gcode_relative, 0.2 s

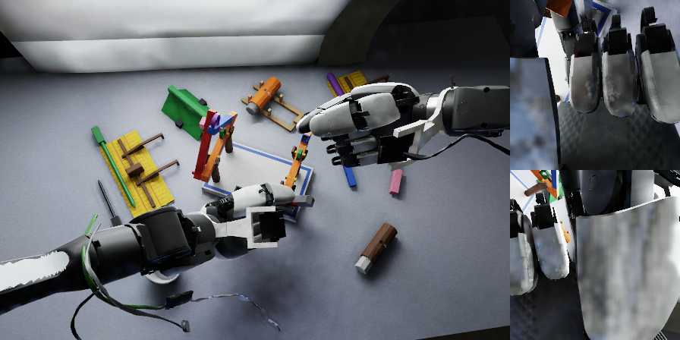R 420 -44 283, -4 96 28, -43 -27 86, 25, tips 23 99 80, 27 51 86, 23 74 8, 40 72 -2, 58 70 -13. L 393 -24 113, 72 -70 3, 0 -4 -100, 10, tips 35 -89 67, 36 -57 74, 15 -76 6, 30 -74 -6, 46 -72 -18. Camera 166 40 744, 40 -2 -92, -6 -100 0

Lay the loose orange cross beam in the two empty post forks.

T1 G91 G1 X0.0 Y0.0 Z0.0 A0.0 B0.0 C0.0 S30.6
T2 G91 G1 X-0.2 Y-0.5 Z-6.7 A-0.1 B0.2 C0.1 S0.0
